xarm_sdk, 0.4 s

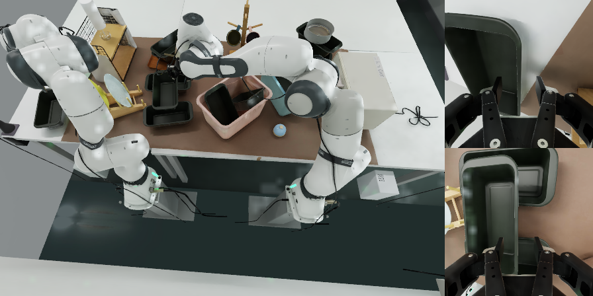R 419 242 179, 7 33 -94, 18 -93 -31, 46. L 380 885 89, -41 16 -90, 28 -91 -29, 49. Camera -272 -10 951, 41 3 -91, 8 -100 1
right.set_servo_cartesian([419.0, 242.4, 179.0, -161.7, -7.1, 8.5])
right.set_gripper_position(447)
left.set_servo_cartesian([380.3, 885.1, 88.8, -161.9, 19.1, 23.0])
left.set_gripper_position(478)

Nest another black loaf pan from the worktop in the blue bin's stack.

right.set_servo_cartesian([422.8, 255.4, 159.9, -163.2, -9.5, 8.1])
right.set_gripper_position(449)
left.set_servo_cartesian([380.2, 885.1, 88.7, -161.9, 19.1, 23.1])
